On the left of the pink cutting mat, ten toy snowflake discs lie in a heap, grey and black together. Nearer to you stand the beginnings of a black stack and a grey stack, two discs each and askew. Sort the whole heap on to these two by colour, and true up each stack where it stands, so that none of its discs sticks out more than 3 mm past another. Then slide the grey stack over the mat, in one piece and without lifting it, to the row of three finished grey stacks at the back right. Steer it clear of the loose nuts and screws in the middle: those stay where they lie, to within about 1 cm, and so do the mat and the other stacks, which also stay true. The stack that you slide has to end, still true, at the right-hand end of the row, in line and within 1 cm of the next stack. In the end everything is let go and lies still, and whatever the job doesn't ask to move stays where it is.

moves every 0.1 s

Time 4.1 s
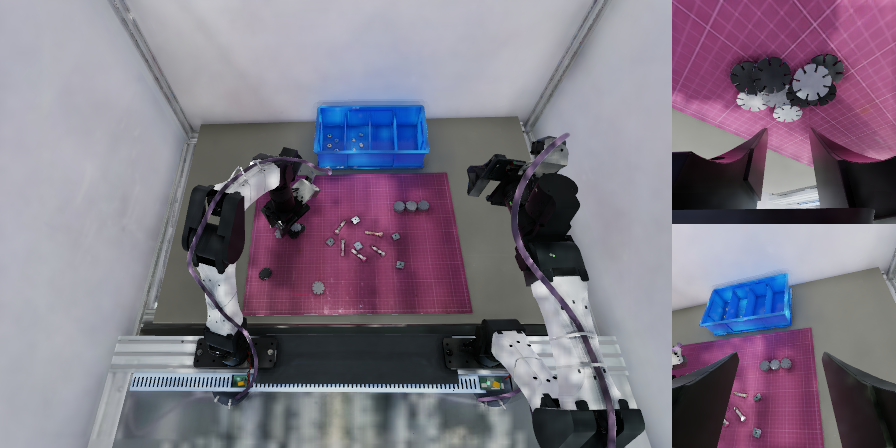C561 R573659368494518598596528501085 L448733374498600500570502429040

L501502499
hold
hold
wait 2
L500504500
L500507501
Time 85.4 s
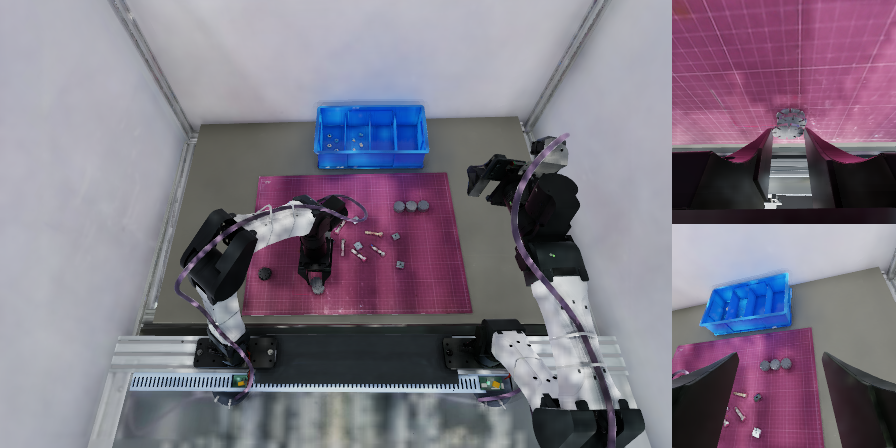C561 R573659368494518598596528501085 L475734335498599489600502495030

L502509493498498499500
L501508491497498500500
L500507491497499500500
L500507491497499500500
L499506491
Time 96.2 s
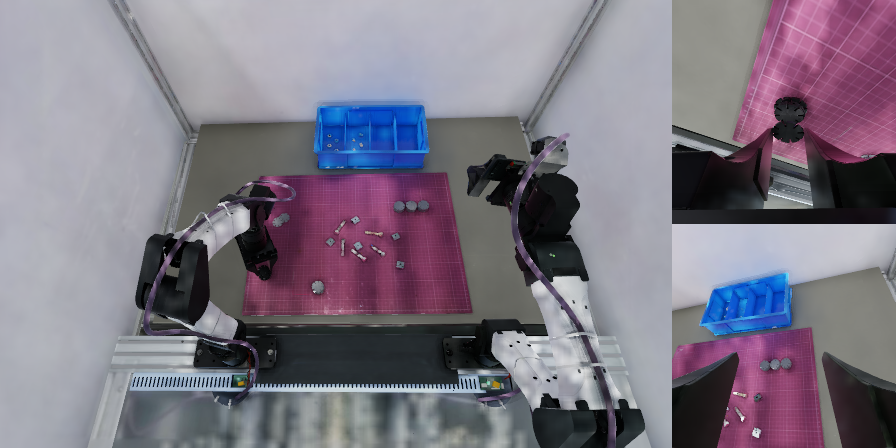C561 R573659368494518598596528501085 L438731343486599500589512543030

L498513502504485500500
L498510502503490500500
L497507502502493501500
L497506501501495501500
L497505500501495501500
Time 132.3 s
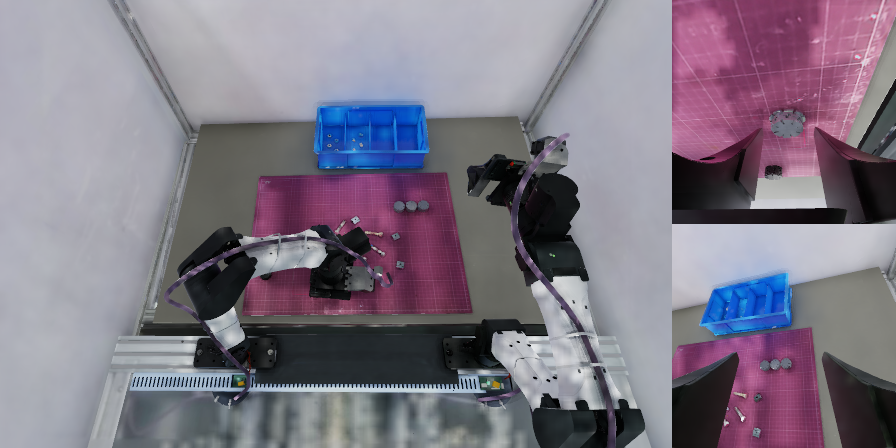C561 R573659368494518598596528501085 L477735331498600500490500400050

L502505500
L502508500
L500510499
L499510499
L499510499
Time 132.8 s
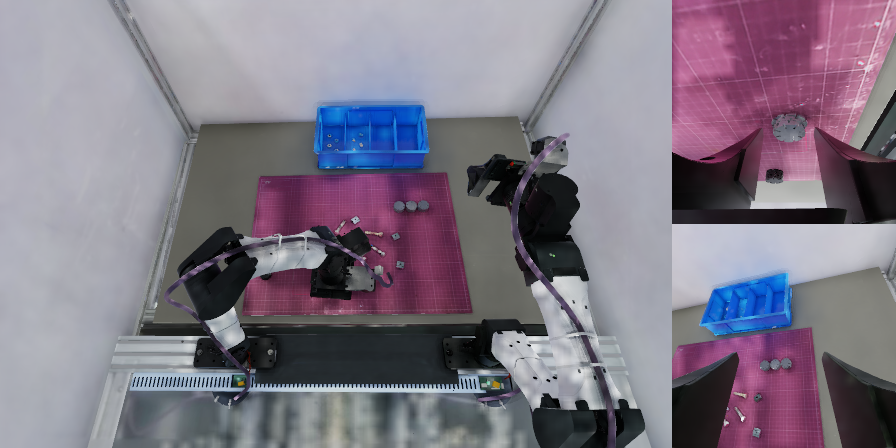C561 R573659368494518598596528501085 L478736332500600501490501400050

L499511499
L499512499
L498512498498499502500
L498510498498499502500
L499508498
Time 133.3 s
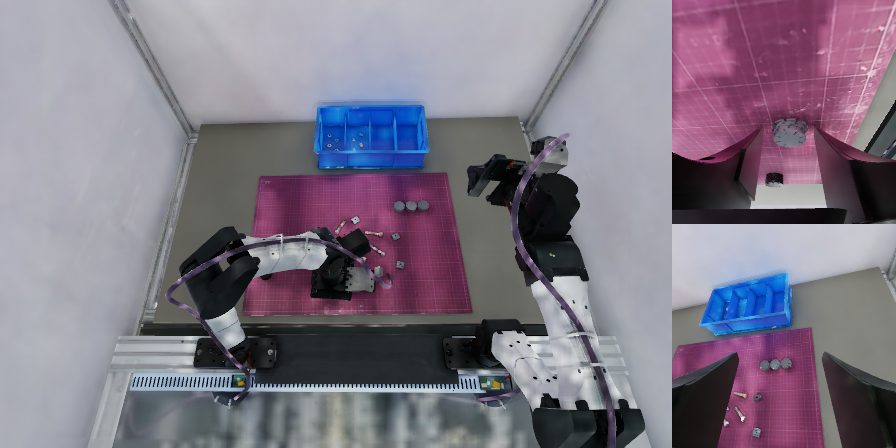C561 R573659368494518598596528501085 L478737332500600502490502400050

L499508498
L499508498498499502500
L499506498
L499503498
L500502499
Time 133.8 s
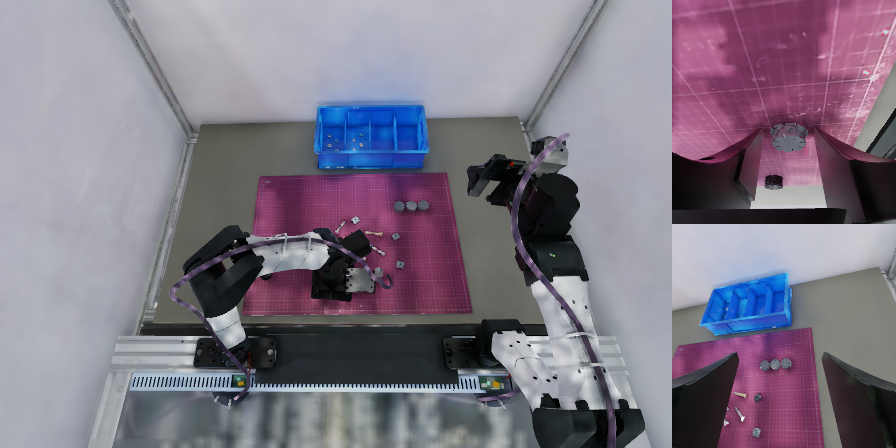C561 R573659368494518598596528501085 L478738331499600501491501400050

L500502499
L500502499
L500502499
L500502499
L500502499
L500502499
L500502499
L500502499
L500502499
L499502499499499501476
L500502499499499501476
L500502499500500501482
hold
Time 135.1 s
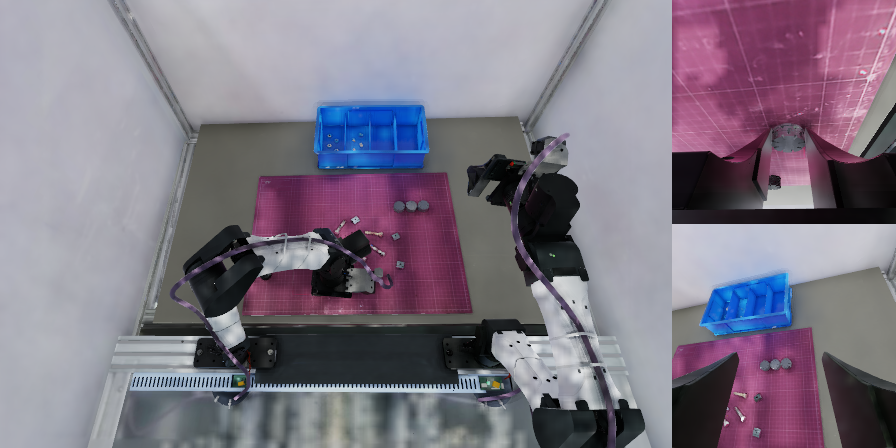C561 R573659368494518598596528501085 L478739331499600500491500400031

hold
L500501502
L500501502501500500532
L500501502501500500532
L500501500500500500525
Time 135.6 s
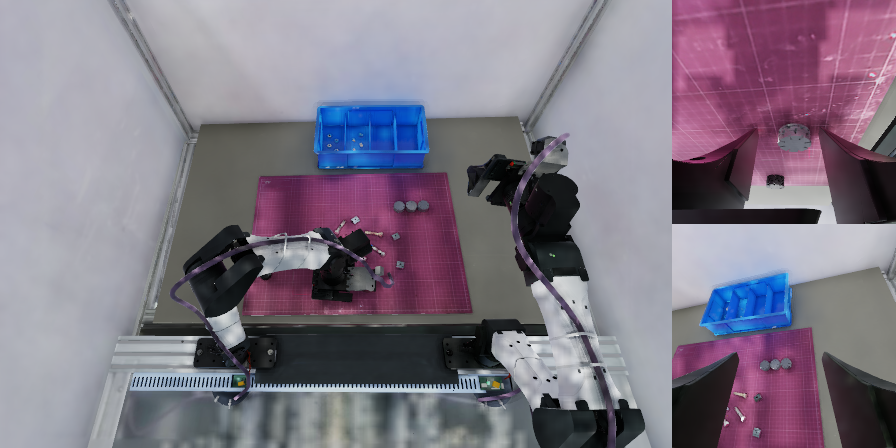C561 R573659368494518598596528501085 L478738332499600503492502400061

L498502495
L497502495
L497502495
L497502495
L497498495
L497495495
L497488495
L497481495
L498475495
L501469498
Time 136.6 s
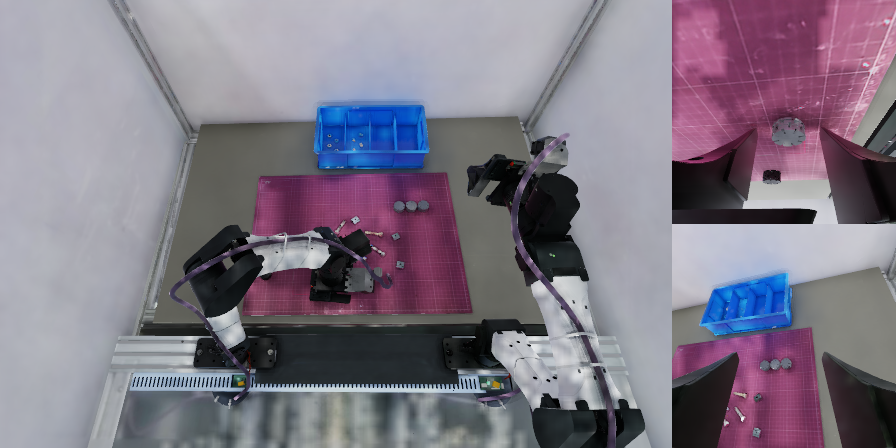C561 R573659368494518598596528501085 L477737331496600500492499400062

L496461503500497497500
L490453506502493496500
L472449511503485494500
L456448516504477493500
R489506496495500499495 L442453519505471493500
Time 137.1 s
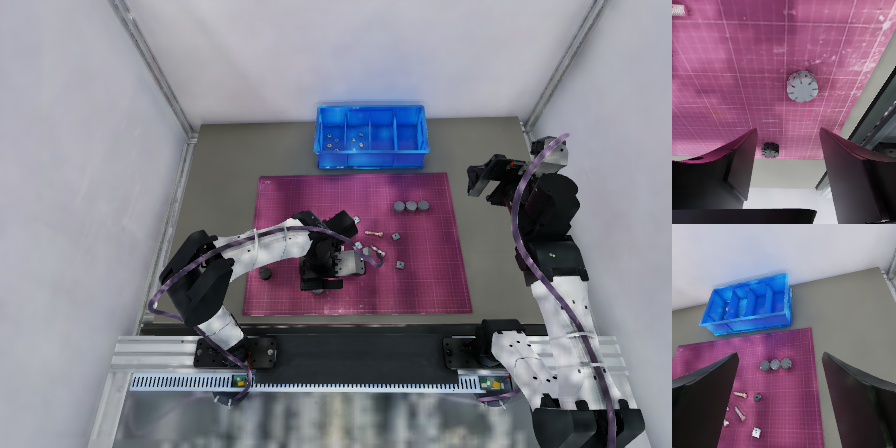C561 R573659368494518598596528501084 L469725336501600503509502400062

R477511492491499499495 L434460516504468493500
R462520486484499498491 L430469512502468494500
R458523483479501498494 L430473511502468494500
R453530479474504496491 L432476511502469494500
R451538476470507495494 L433478511503470494500
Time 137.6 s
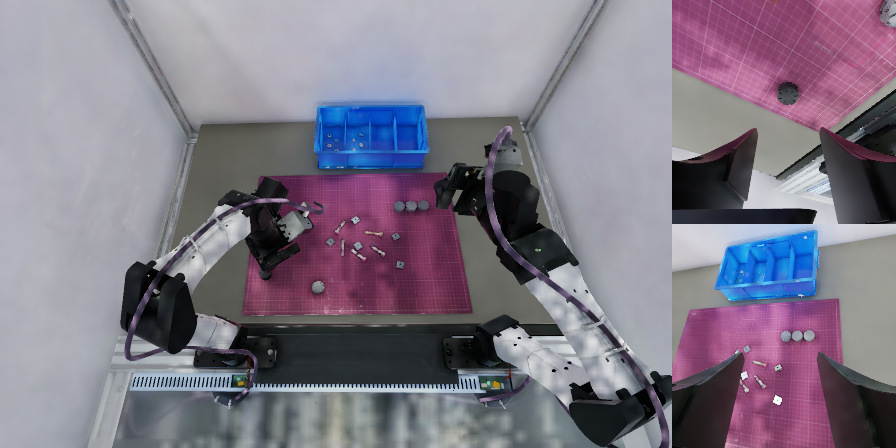C561 R551666362483538591596526507072 L441715344505599509555505417062

R448545473467509493491 L434479511503471493500
R449549472465510492495 L435478514505472493500
R451549472466510492492 L437475518507472492500
R450548470467510492495 L439473522508473493500
R449545468468509493491 L444477522507475493500
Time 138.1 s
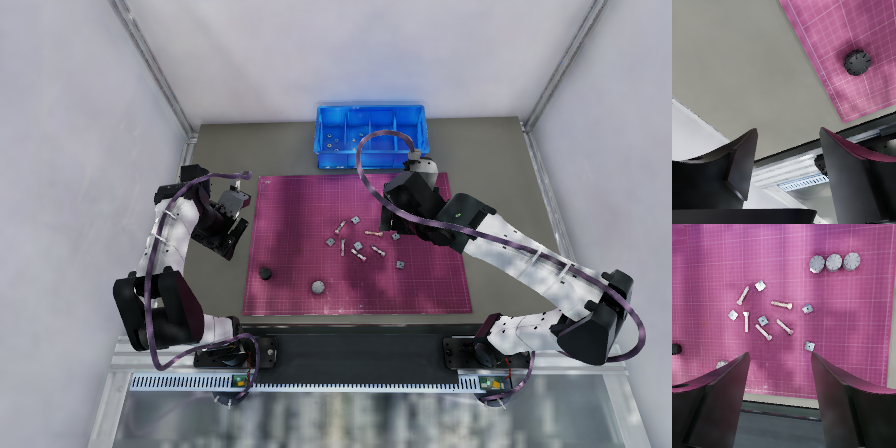C561 R523685353488574566599517499061 L413710350506599516588502452062

R446544468468507494494 L449481519506478493500
R445547468468506494491 L461484515506483494500
R443549466466504494494 L470483512506487496500
R441550463466503495493 L485484509505494497500
R441550463466502495500 L495485507505498498500
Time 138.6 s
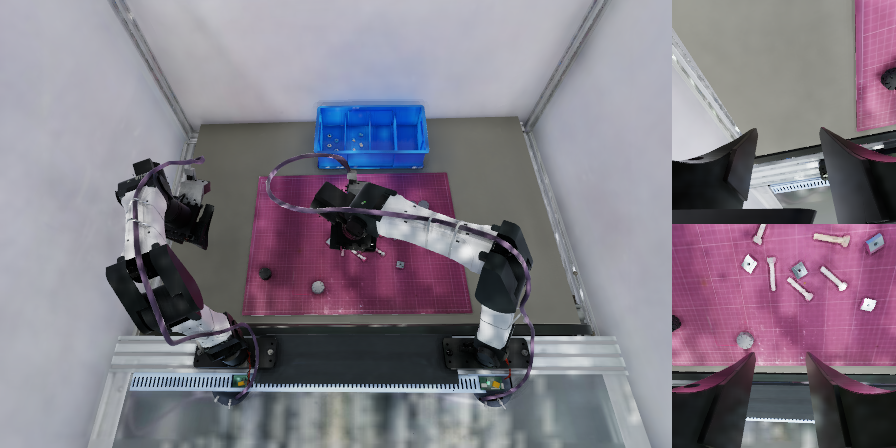C561 R496704345495594535599508493050 L398709354507598520596499473062

R448549463468502495500 L501487504504500499500
R453546465470501495500 L502488502503500499500
R465541468475501495500 L502488502503500500500
R473536472479501495500 L502488502503500500500
R486529477484501495500 L501488502503501500500
